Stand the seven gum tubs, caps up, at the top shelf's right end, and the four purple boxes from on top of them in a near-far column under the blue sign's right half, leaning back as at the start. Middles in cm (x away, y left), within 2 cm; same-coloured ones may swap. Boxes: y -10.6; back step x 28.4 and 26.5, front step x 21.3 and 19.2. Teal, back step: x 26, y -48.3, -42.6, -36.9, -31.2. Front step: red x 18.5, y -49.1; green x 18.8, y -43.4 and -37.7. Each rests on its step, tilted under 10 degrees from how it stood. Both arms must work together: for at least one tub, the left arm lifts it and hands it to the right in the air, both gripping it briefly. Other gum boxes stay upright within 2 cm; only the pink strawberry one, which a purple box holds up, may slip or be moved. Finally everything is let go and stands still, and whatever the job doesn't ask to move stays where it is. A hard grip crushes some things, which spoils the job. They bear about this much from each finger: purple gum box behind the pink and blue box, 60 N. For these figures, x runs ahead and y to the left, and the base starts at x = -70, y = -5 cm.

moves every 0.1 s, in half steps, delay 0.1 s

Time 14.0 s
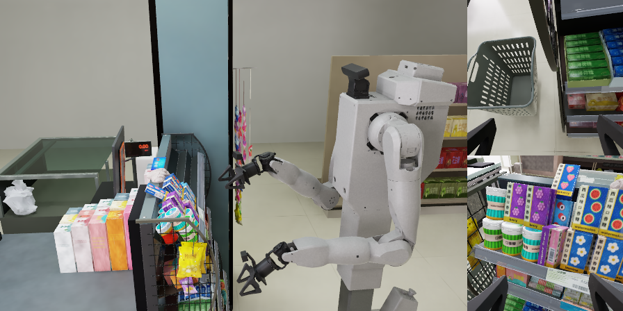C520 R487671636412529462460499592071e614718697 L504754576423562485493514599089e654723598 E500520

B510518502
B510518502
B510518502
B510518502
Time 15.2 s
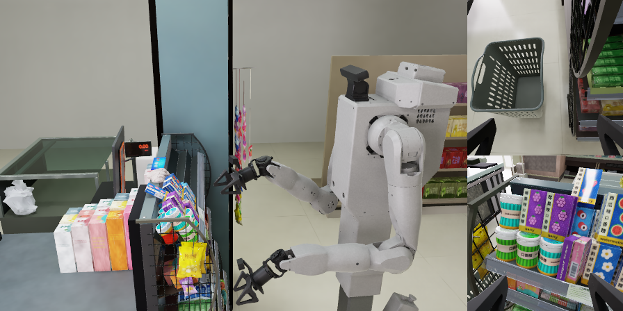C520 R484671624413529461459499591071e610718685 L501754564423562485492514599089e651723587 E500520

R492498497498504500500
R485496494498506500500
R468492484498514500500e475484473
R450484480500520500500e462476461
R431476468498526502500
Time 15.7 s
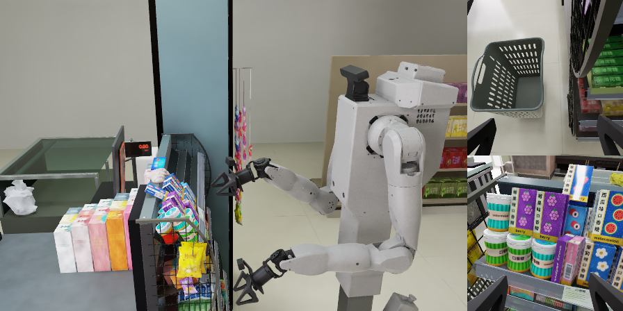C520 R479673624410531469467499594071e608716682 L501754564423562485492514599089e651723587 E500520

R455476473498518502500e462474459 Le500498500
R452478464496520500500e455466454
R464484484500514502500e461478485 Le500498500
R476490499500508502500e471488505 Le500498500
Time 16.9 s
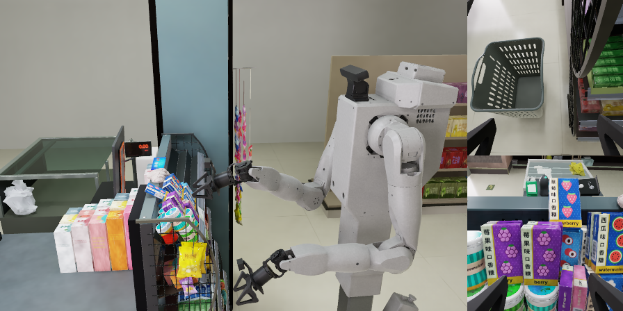C520 R460670616407536497495496600071e589704669 L501754564423562485492514599089e651723587 E500520

R502482486e479494522 Le500498500
R480494500505510491500
R475496507507510489500e472472483 Le500498500
R471490489503506490500
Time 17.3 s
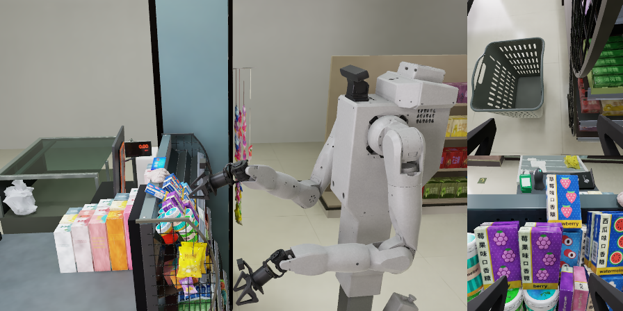C520 R456671616409542504501493600071e584701668 L501754564423562485492514599089e651723587 E500520

R486484480e475476493 Le500498500
R477500487503506492500
R472504499503504494500
R470510500
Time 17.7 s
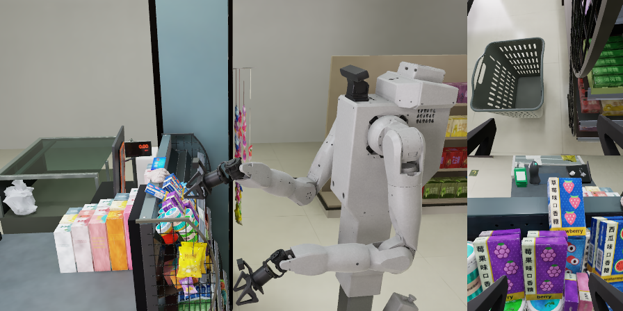C520 R452670614411546507503492600071e579696665 L501754564423562485492514599089e651723587 E500520

R484498498
R494494501
R500496500
hold
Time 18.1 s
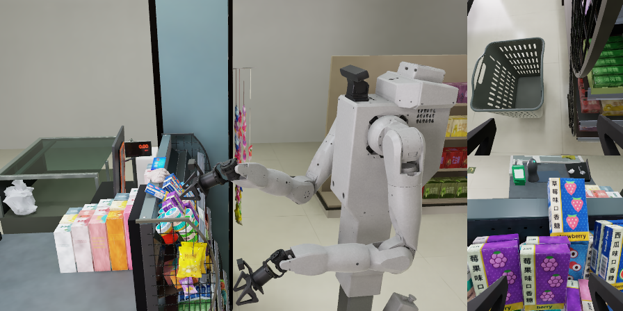C520 R449671613412547507503492600071e577694664 L501754564423562485492514599089e651723587 E500520

R500496500
R498496500
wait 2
R494502503
R485506504
R477510507
R473510511
R475508511
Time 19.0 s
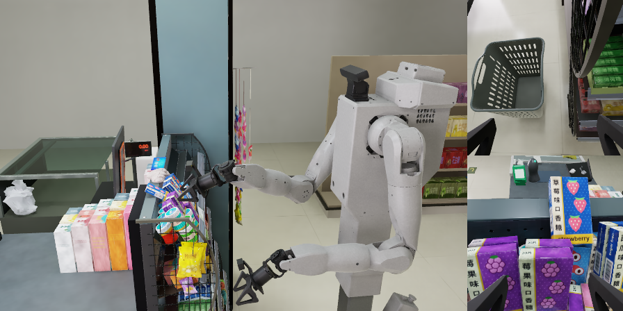C520 R447673613412546506503492600071e575693665 L501754564423562485492514599089e651723587 E500520

R477506511
R487502507
R494498503
R498496500500500500488
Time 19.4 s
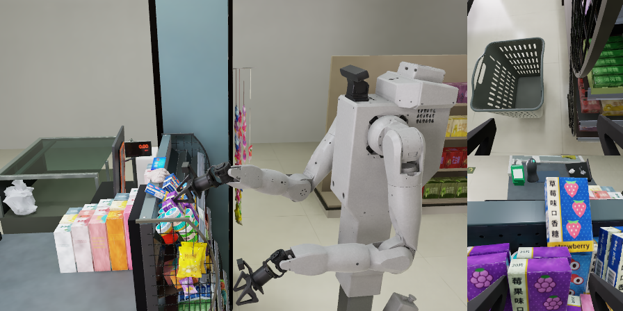C520 R443674615412546507503492600071e573692666 L501754564423562485492514599089e651723587 E500520

R498496500500500500488
R498496502500502500494
hold
R500496500
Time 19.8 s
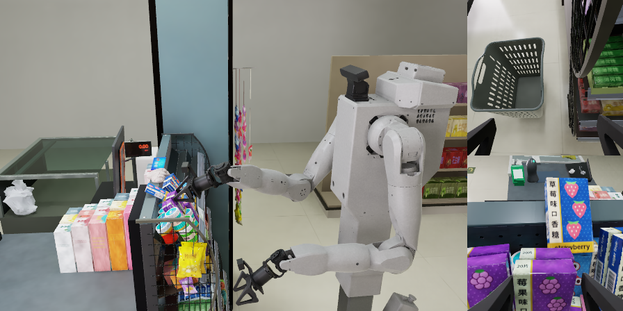C520 R443674615412546507503492600059e573692666 L501754564423562485492514599089e651723587 E500520

hold
R494502499
R486506498
R478508497e480486514
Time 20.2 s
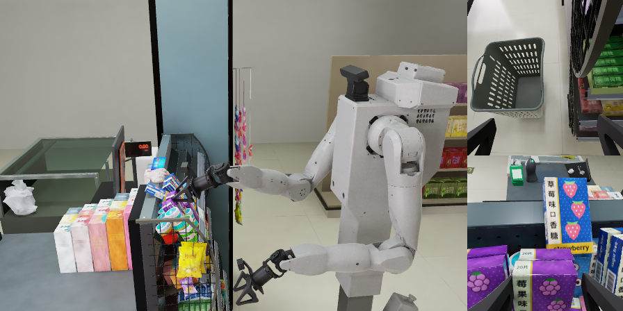C520 R442675615412546507504492600059e573692666 L501754564423562485492514599089e651723587 E500520

R476508497e478486516
R475504503
R479508506
R488504499502498500482
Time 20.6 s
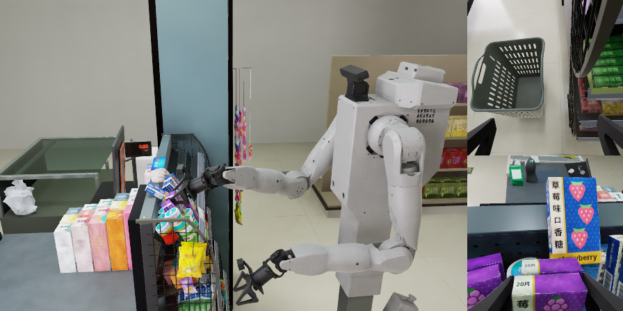C520 R438676615412546508504492600059e570690668 L501754564423562485492514599089e651723587 E500520

R496502496502498500482
R500500498500500500488
R500500496500500500489
R500490496500498500490
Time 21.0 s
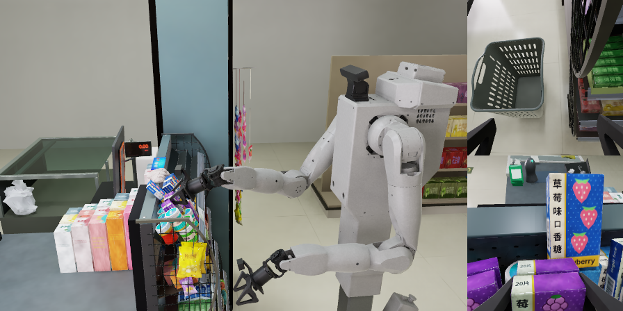C520 R437677615412546508504491600053e569689668 L501754564423562485492514599089e651723587 E500520

R498478498
R498458500498494502490
R498440500498492504490e480486518
R515436506495488505490
R533446514497486508490
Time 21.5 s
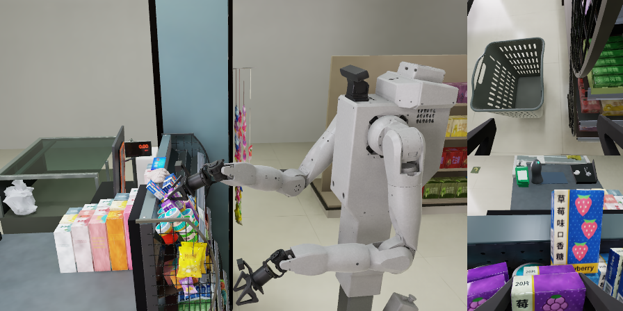C520 R437671614412547503499493600052e567689670 L501754564423562485492514599089e651723587 E500520

R558460517495482507490
R577482515495476505490
R594496521495476505490
R603502530495478505490
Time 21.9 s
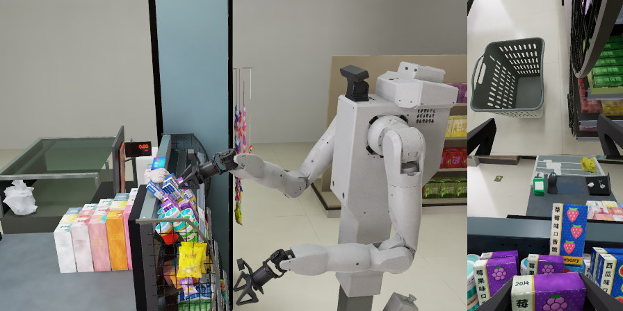C520 R449662617410542488485496599052e571695680 L501754564423562485492514599089e651723587 E500520

R595510533496482504490e546550588
R581512530496482504490e538538587
R548506554500488504490
R525500577500494502490
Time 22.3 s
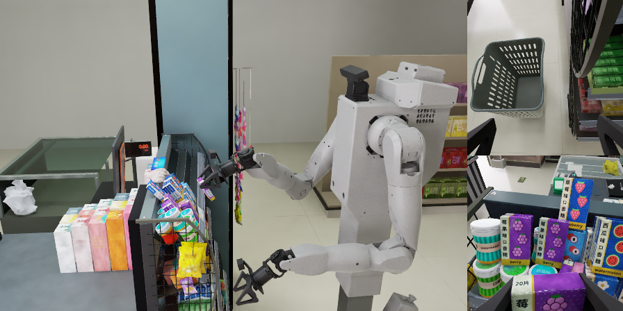C520 R467664621412539474471499596052e579705696 L501754564423562485492514599089e651723587 E500520

R507502608
R501502625502496500490e502492635
R495504644e504482654
R491504664502500498490e511474662
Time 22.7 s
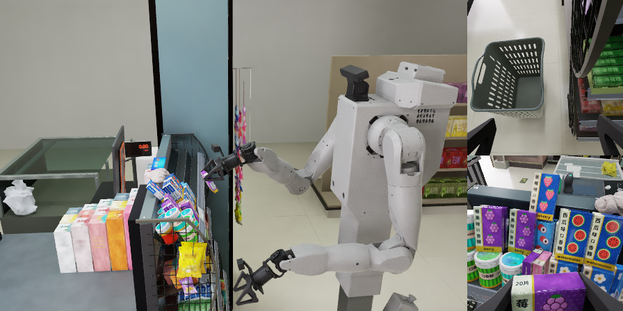C520 R468664639412539472469500595052e581706714 L501754564423562485492514599089e651723587 E500520

R487504682502504496490e521470662
R485506692502508496490e528464658
R483508697505514495490e533462647
R481510699505520493490e535460633
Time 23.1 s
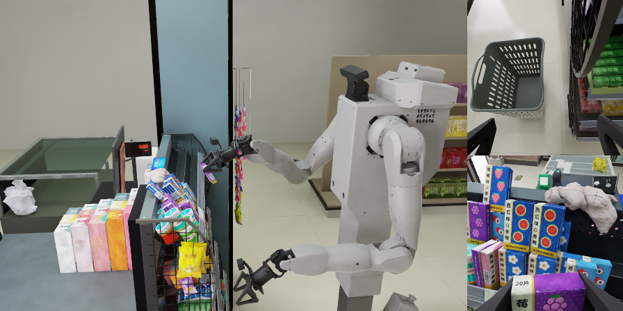C520 R466665662413540473470500595052e583703734 L501754564423562485492514599089e651723587 E500520

R479510693505524493490e535460617
R481508679505524495490e532460600
R471510642505520495490
R465514607503514494490
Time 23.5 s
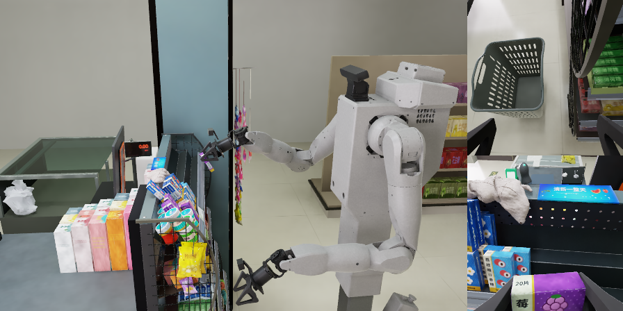C520 R461666701411544488486499599052e588696756 L501754564423562485492514599089e651723587 E500520

R442514568500508496490e479448546
R420506549500506498490e457436541
R396490544
R384476541502504504490
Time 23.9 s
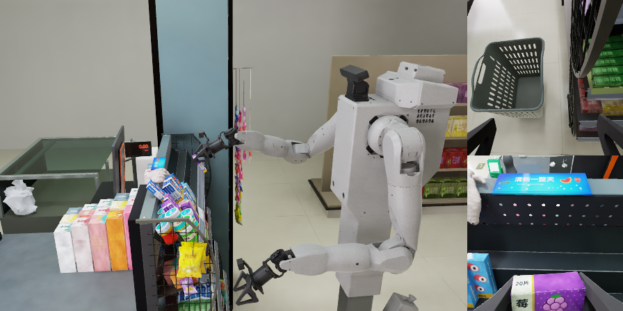C520 R449672713413549492491499600052e584688763 L501754564423562485492514599089e651723587 E500520

R404494515e439450491
R426512497e451460490
R454514499
R469510504
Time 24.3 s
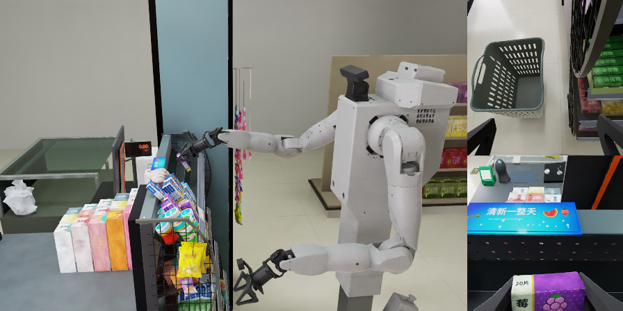C520 R432672715412547493491499600052e574680762 L501754564423562485492514599089e651723587 E500520

R486502502
R495496493e496488504
R501498490e497490506
R500494496
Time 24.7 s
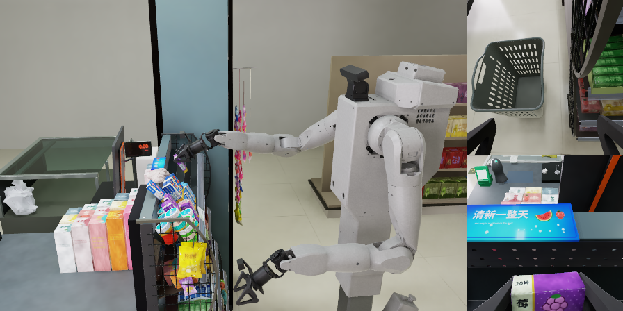C520 R429676716412548493492499600052e572679761 L501754564423562485492514599089e651723587 E500520

R499492506
R500490504
R500494500
R500496498
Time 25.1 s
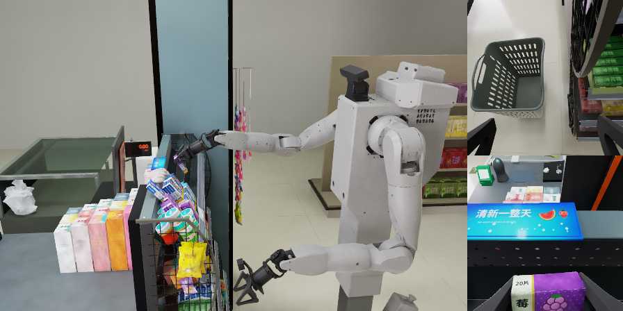C520 R429675716412548493492499600052e572678762 L501754564423562485492514599089e651723587 E500520

hold
hold
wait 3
R494504497
R488510497
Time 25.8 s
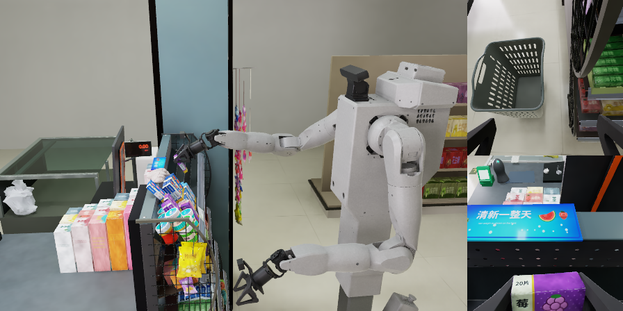C520 R428675716412547493492499600052e572678762 L501754564423562485492514599089e651723587 E500520

R475524491
R463538492
R463542486e478492479
R470538484498500500490e482492482
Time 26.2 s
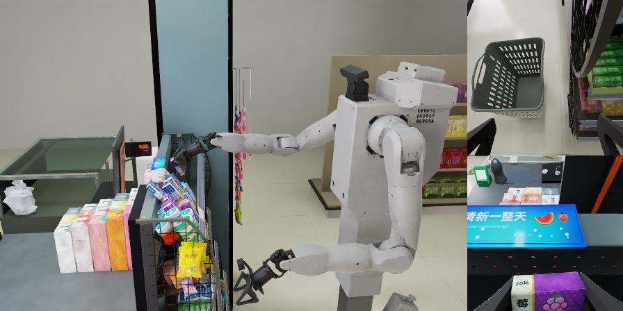C520 R424678717412547494492498600052e570678760 L501754564423562485492514599089e651723587 E500520

R478524497
R484520502
R492522499
R494522497
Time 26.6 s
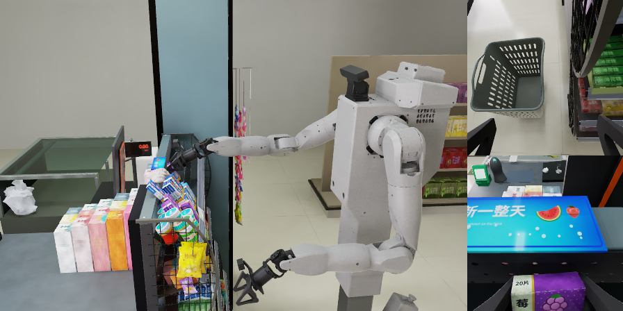C520 R420685715412546494492499600052e568677757 L501754564423562485492514599089e651723587 E500520

R498516496
R500508496
R500504496498500500519
R500504496498500500519
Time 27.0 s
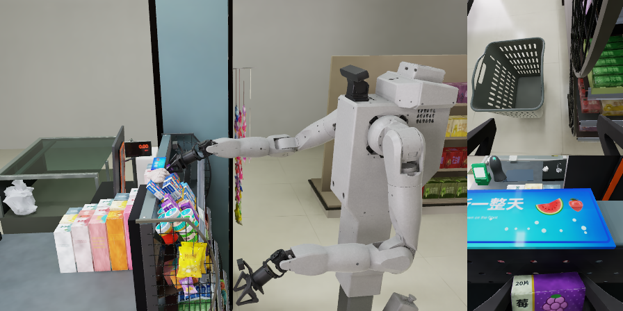C520 R419687715412546493492499600054e567678757 L501754564423562485492514599089e651723587 E500520

R500506496500500500514
R500506496
R500504496
hold
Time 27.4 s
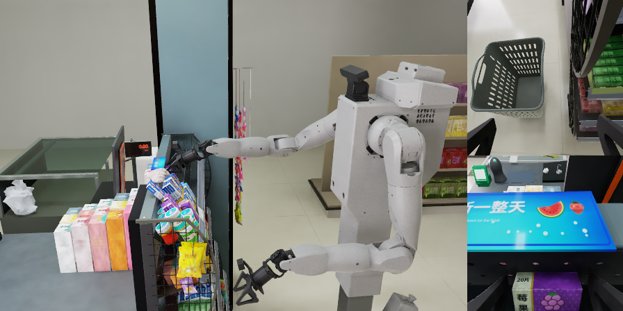C520 R419687715411546493492499600070e567678757 L501754564423562485492514599089e651723587 E500520

hold
R509496507
R521490513
R542478517
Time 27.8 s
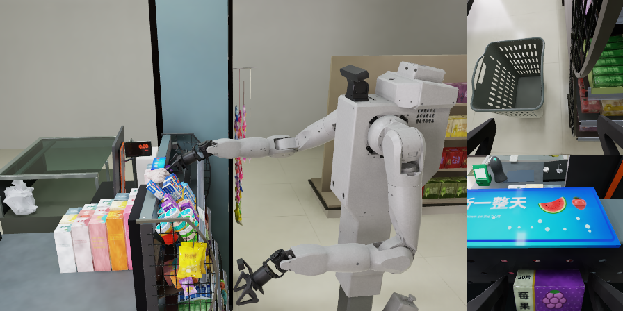C520 R419687715411546493492500600070e568678757 L501754564423562485492514599089e651723587 E500520

R560464523
R565466510
R565476494
R571484458500498502500
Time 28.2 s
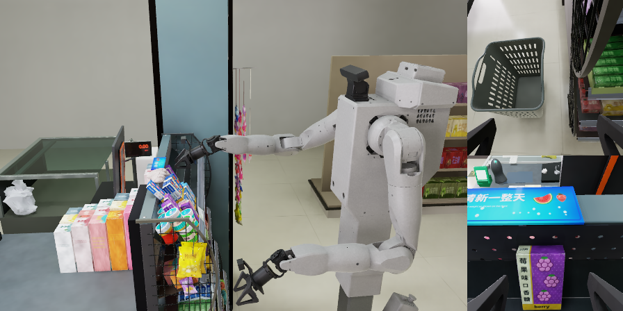C520 R429682717411545494493499600070e574679764 L501754564423562485492514599089e651723587 E500520

R583488431
R601488411500496502500
R612484403500496504500
R601478399498490504492
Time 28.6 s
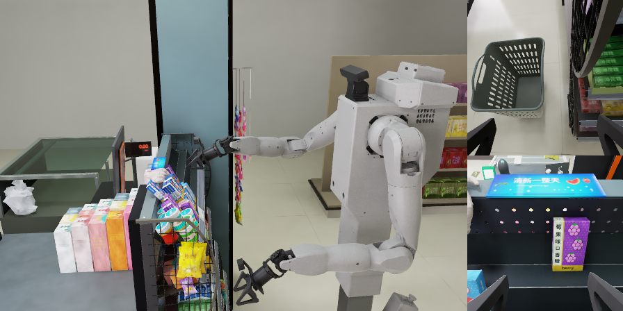C520 R447678705410544494493498600070e582684766 L501754564423562485492514599089e651723587 E500520

R586476403498484502492
R561464409500476498500
R541454408500468496500
R524452396500470498500
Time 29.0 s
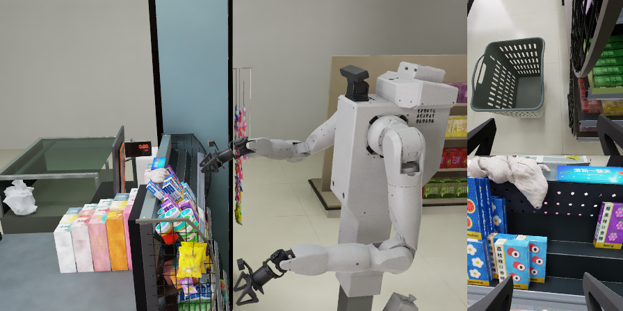C520 R463675686412545482480499598062e585688764 L501754564423562485492514599089e651723587 E500520

R515456389500478500500e445480467
R512474366498488502500e440498432
R505480356
R502480345497502506500
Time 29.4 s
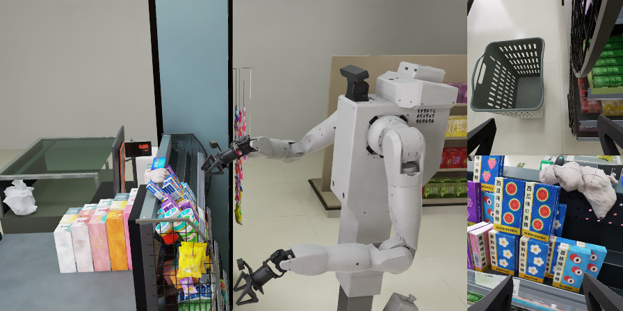C520 R467671666416546471467499594062e577686759 L501754564423562485492514599089e651723587 E500520

R506492334
R506492330e452518357
R502488329498502504500e457514350
R490486350498508500500e461506348
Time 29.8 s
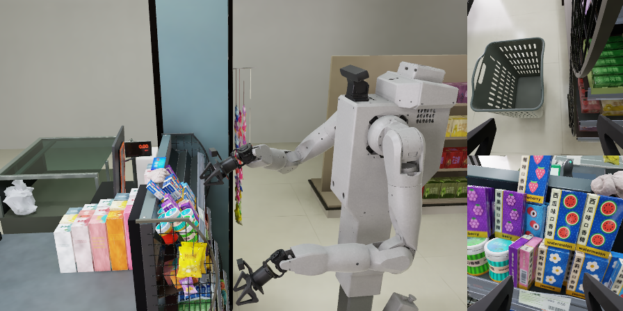C520 R467671642415545472469499595062e569692737 L501754564423562485492514599089e651723587 E500520

R477488368498512496500e473508338
R453490402501520488500e514530278
R434496424506528483500e539528237
R418500444507536477500e548510214
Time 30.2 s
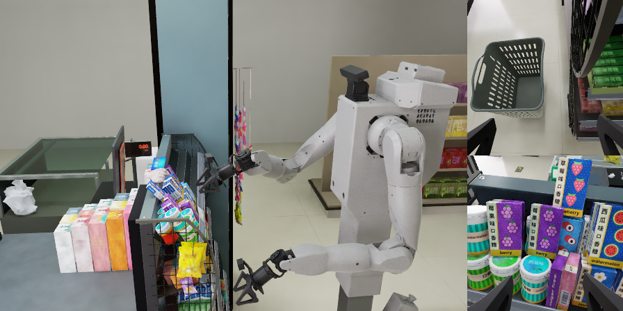C520 R464670622414545476473499596062e565694715 L501754564423562485492514599089e651723587 E500520

R410518447508540469500e549470208
R405532449508538467500e530450244
R401542454508534469500e512438282 L500496500
R412554459505526472500e500444329 L500494500
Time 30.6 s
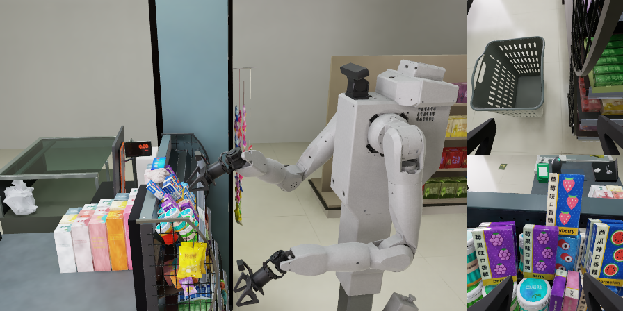C520 R454667620414550489486499599062e567693691 L501755564423562485492514599089e651721587 E500520

R428556459505518476500e492450376
R456542463504510484500e493462419
R483514472501502492500e497478461
R497490488
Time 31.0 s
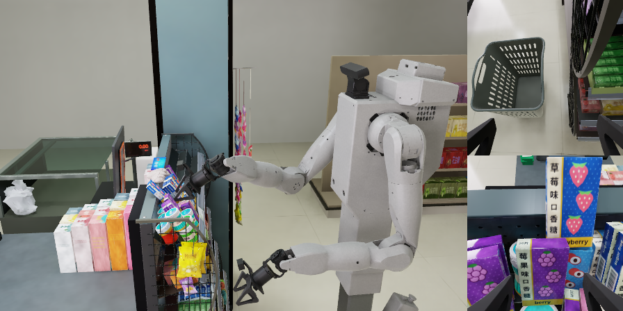C520 R443675615419559499496497600062e567687674 L501754564423562485492514599089e651720587 E500520

R498490502
R498490504
R498492504
R498494502
R498494504
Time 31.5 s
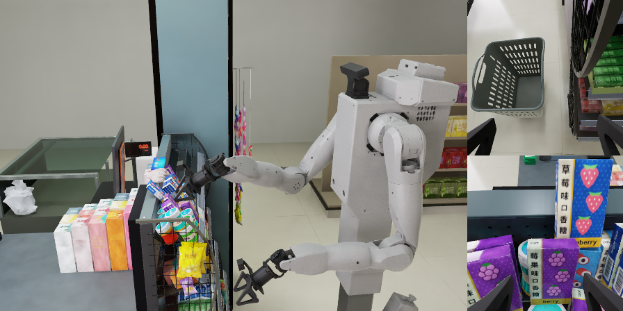C520 R443675614419559498496497600062e567687672 L501754564423562485492514599089e651720587 E500520

R500494502
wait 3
R494500503498498502500
R487500505496496502500
R479502508494496499500
